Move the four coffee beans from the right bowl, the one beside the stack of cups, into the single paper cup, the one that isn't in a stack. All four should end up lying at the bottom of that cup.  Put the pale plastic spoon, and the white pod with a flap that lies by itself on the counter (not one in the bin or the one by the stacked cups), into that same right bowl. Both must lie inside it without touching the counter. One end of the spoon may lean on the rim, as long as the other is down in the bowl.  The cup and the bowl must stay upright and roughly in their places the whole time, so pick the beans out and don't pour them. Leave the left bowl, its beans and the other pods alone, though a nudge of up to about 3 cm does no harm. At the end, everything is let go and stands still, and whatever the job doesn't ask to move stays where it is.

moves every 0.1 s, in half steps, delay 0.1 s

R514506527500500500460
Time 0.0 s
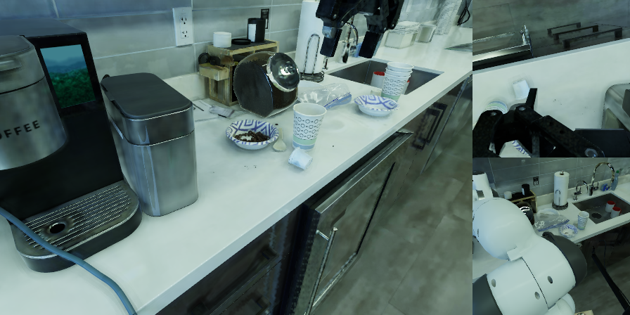C533 R542527361488599496414487450088e638451281

R529512551500500500460
R541516575501500497460
R549520592502500496460
R549520599502500496469
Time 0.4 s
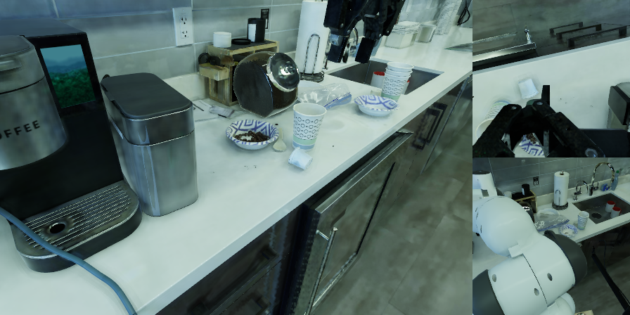C533 R545528366488599495414487451060e637451283

R546518598502500496479
R544516599502500496490
R544516599504500495500
R544516599504500495500
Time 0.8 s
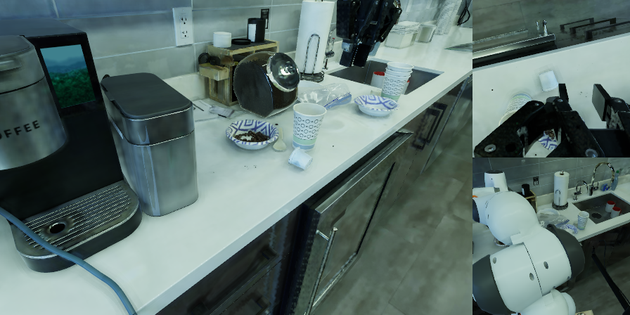C533 R553532379490599495413489452033e635450288

R544516599504500495500
R544516599
R544516599504500495500
R544516599504500495500
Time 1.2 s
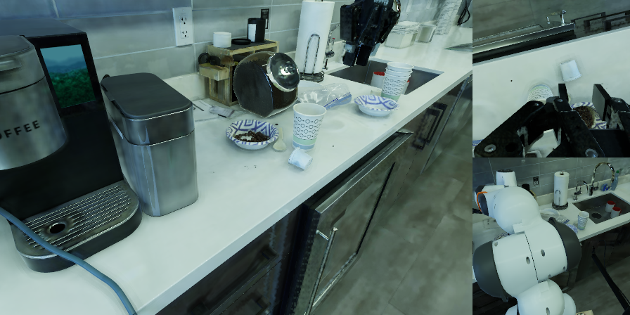C533 R560535391491600496412491453033e632450295

R545516601503500493500
R545516601503500493500
R545516601503500493500
R546516603
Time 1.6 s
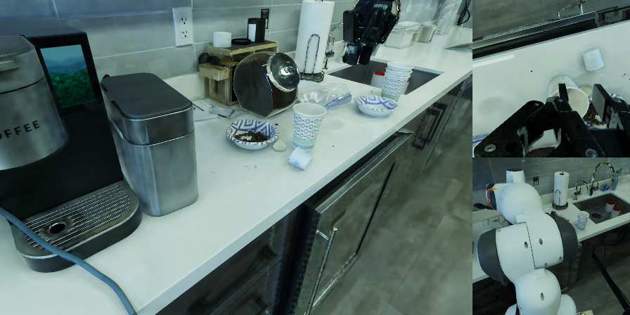C533 R567538404494600497411493454033e629450302

R546516603
R548516602504498495500
R548516602504500495500
R548518602503500493500
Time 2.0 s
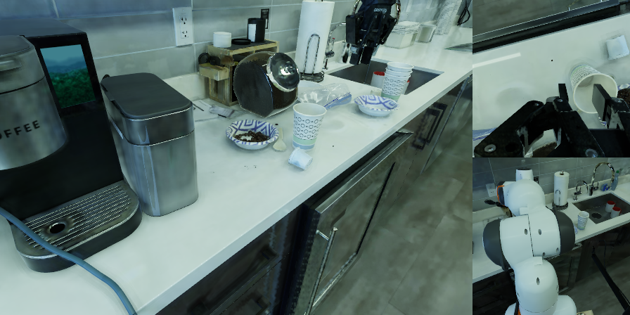C533 R574540417495600498411495455033e626452310

R546518603503500493500
R546518603503500493500
R546518603503500493500
R548516602503498493500
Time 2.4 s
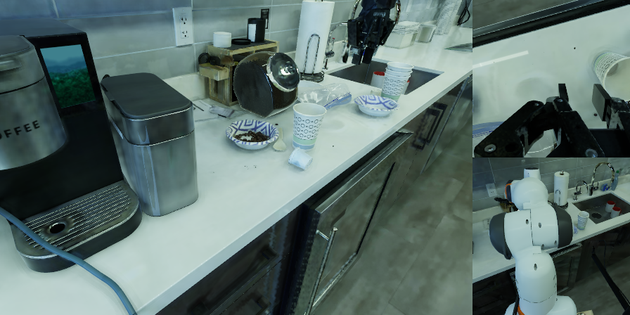C533 R581543429497600499410497456033e624454319

R549516604501498495500
R537510576
R534510571
R530506561
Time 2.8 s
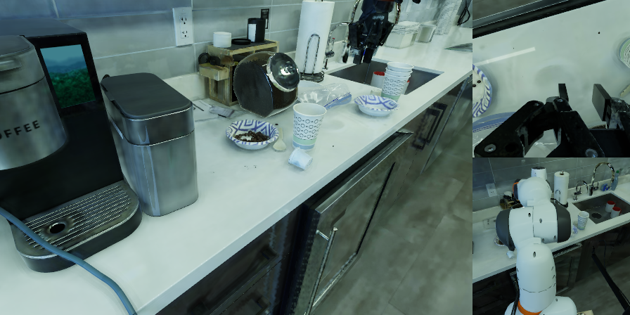C533 R587546442499600500410499457033e622458328

R530504557
R526502543
R523502538
R520500532
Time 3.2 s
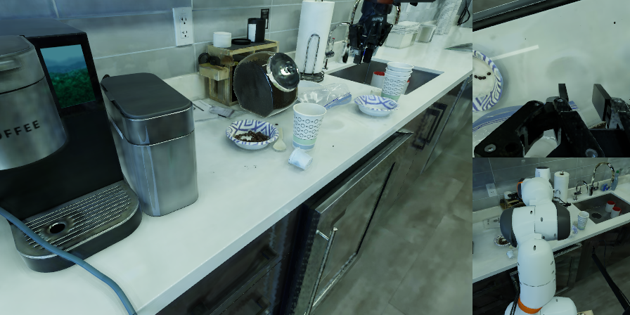C533 R590548449499600501410500457033e621461334

R518500529
R517500525
R516500523
R515500521
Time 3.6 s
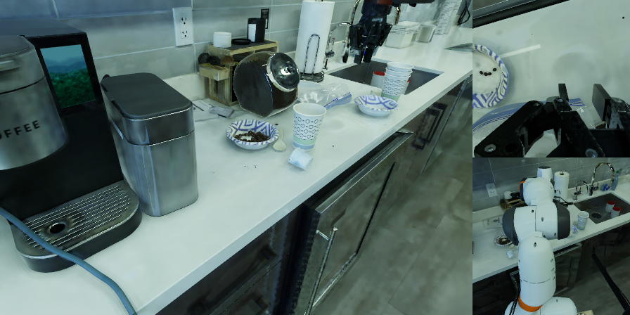C533 R592549453500600501410500457033e621463337

R515498521
R514498519
R511498514
R508498509
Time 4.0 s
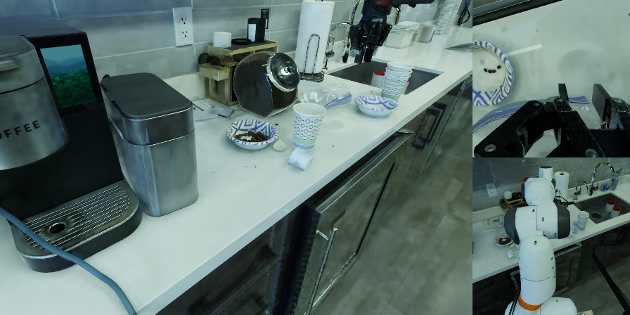C533 R594549456500600501410501456033e621464339

R505496504
R505496501
R503496501
hold
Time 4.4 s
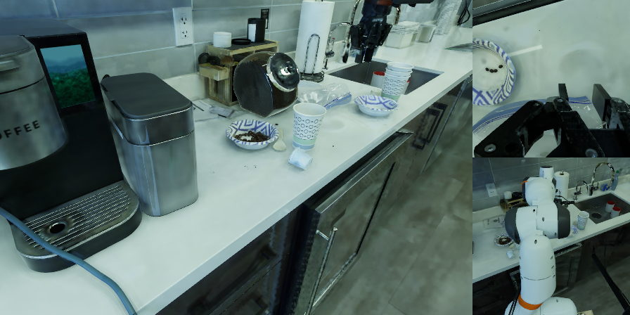C533 R594549456501600500410501456033e621465340

hold
hold
hold
hold
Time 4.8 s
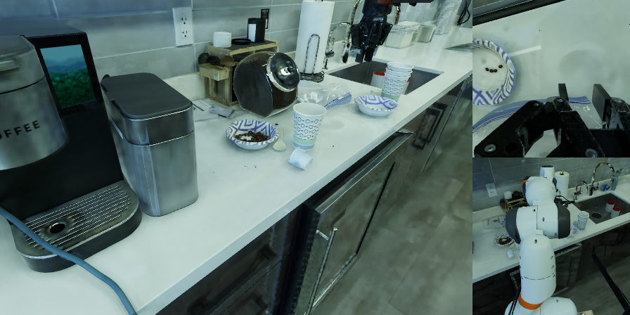C533 R594549457500600499410500456033e621465341

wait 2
R521514515502518499494
R540530532502534499494
R547536539502550499495
R545538543503556501500
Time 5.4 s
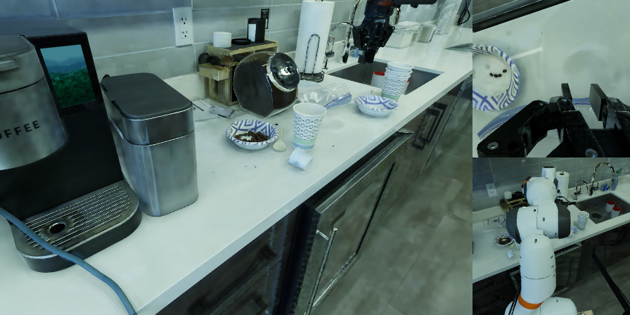C533 R596550457500600499408500460027e621466341

R536534544504560500500
R529530543504560500500
R527528544504562500500
R527528544504562500500
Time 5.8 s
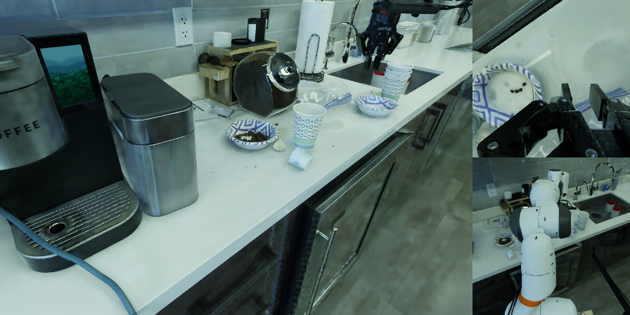C533 R605556462500600498401500490027e621469346

R530528545506562499500
R532530544506562499500
R532530544506562499500
R531528542504562500500
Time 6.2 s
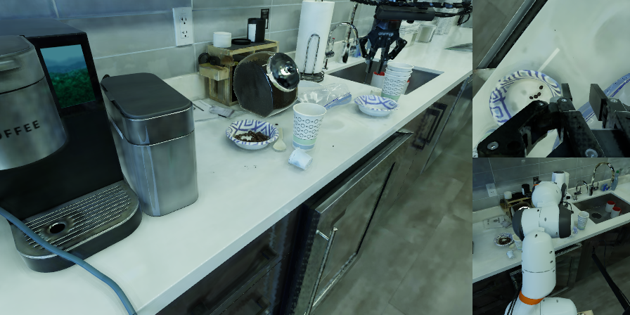C533 R610560466500600498402500519027e621472349

R532528544504562500500
R532528544503562498500
R533530543503562498500
R533530543503562498500
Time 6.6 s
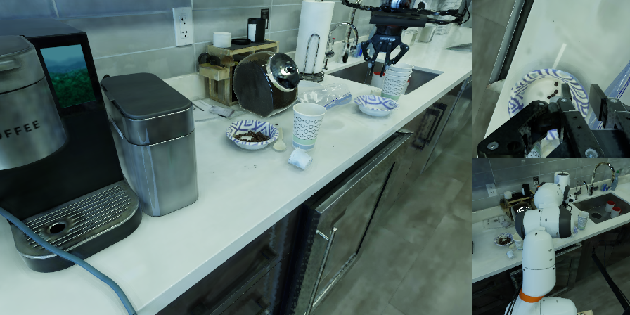C533 R615564471500600498412501547027e621476353

R532530541503562498500
R532528541503562498500
R532528541503562498500
R534528540503562498500
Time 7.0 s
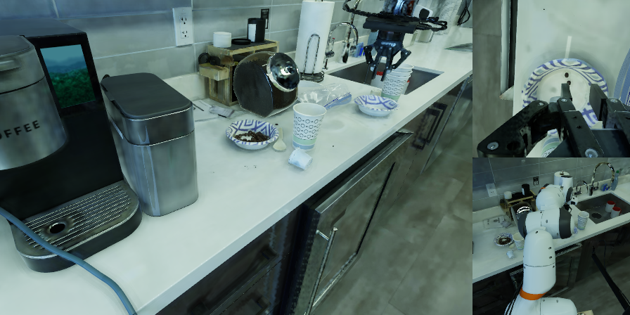C533 R620568475500600498429501570027e622481357

R534530540502562499500
R533532538502562499500
R532536537502562499500
R530538533502562499500
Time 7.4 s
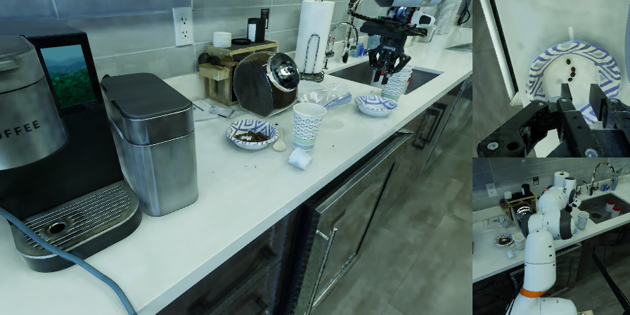C533 R625571479500600499449501586027e622485361

R528546530500552500500
R523548526499538498500
R519546524501528497500
R515542521501522497500
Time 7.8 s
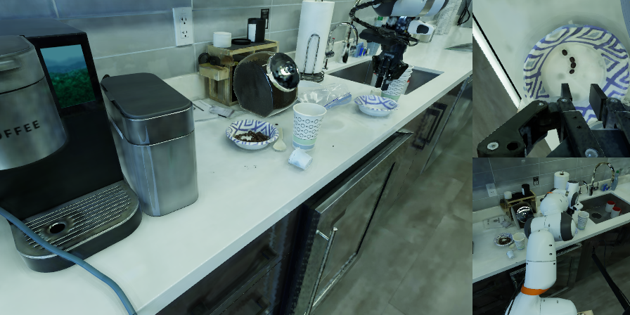C533 R629578483499600499472501596027e623491364

R509526518502516499500
R505520516503510501500
R504518514504508500500
R505518511504506500500
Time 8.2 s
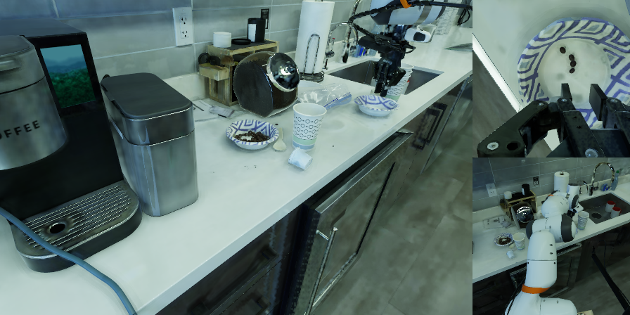C533 R631583484500600498478502598027e623495367

R502520511503506498500
R502522511504506500500
R502522511504506500500
R502518511504506500500
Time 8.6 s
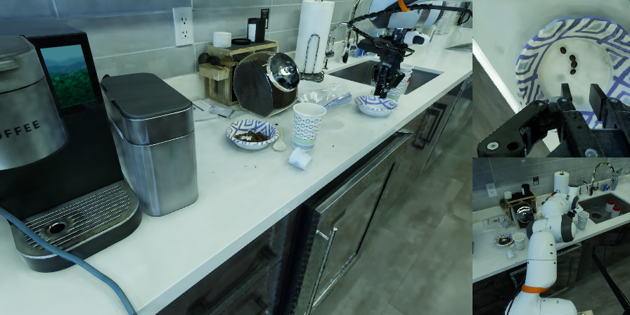C533 R631586484500600498478502598027e623496367

R502512511504506500500
R501506509504506500500
R501502509504506500500
R501502509504506500500
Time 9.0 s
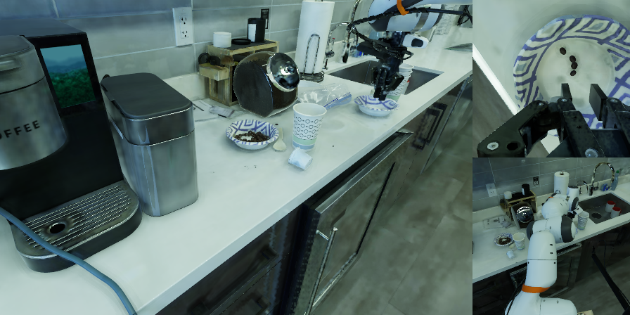C533 R631588485500600498478502598027e623497368

R501502509504506500500
R501502506
R499502503
R500502500
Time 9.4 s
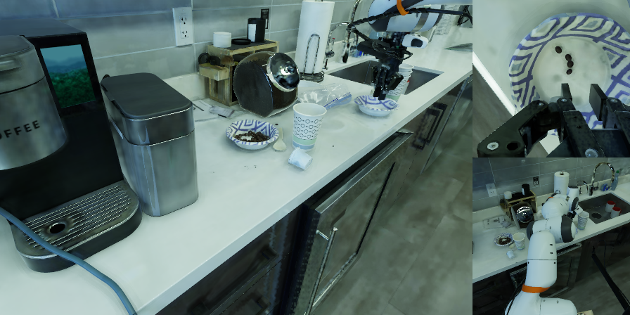C533 R631587486500600500480501598027e623497368

hold
hold
hold
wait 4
R495514496
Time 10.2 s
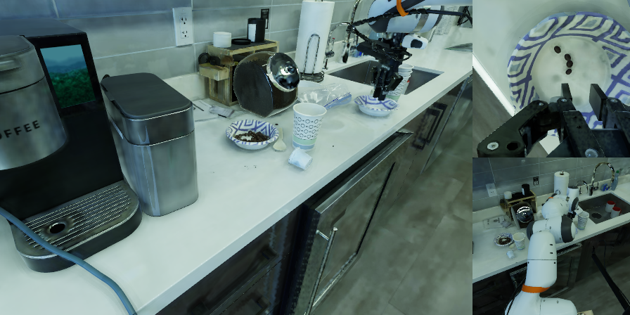C533 R631588486500600500481500598027e623497368

R493528493
R495542491
R496550493
R500548496
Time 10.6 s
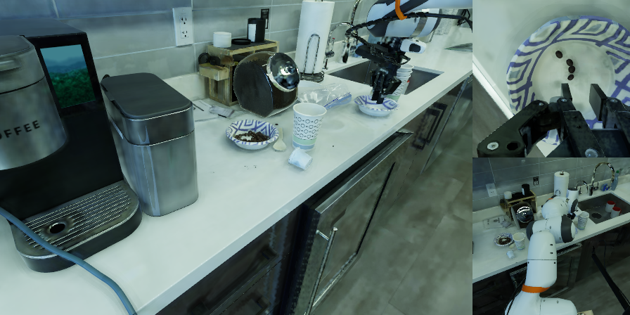C533 R630592485500600500481500598027e623498368

R500544500
R501538502
R499530503
R499524503
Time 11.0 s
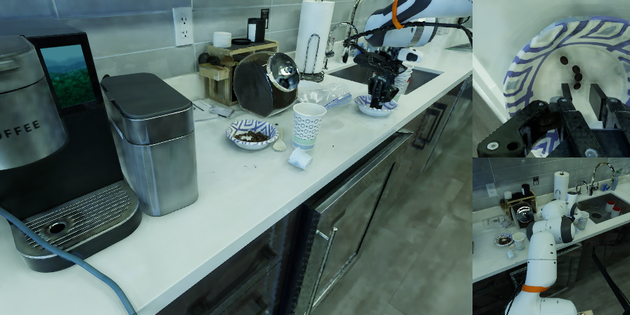C533 R631598484500600499481501598027e623499369

R499518503
R499514503
R499512503
R499512503500500500473
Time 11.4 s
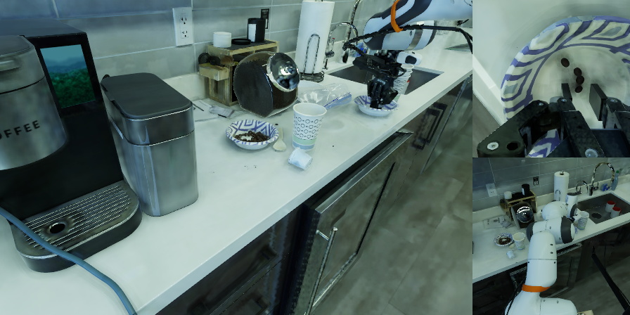C533 R631600484500600500481500598027e623500369

R499514503500498500473
R499512503500498500475
R500512500498498501486
R500510500498498501492
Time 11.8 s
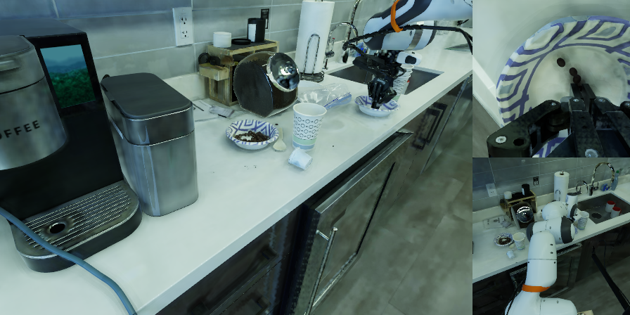C533 R630600485500600500481500598008e623500369

R500508500498498501492
R500488500497498499492
R500468500
R494420494497494499492
R487374489497492499492
R466346467497476499492
R471368464499476498492
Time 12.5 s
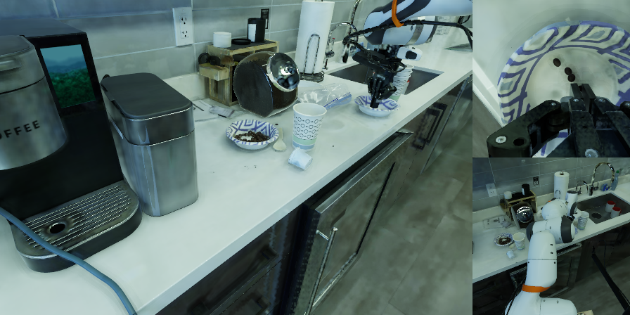C533 R629594486499600501479499598008e622498368

R458372443498466497492
R448390422495456496492
R434394404494448494492
R431400402494448494492
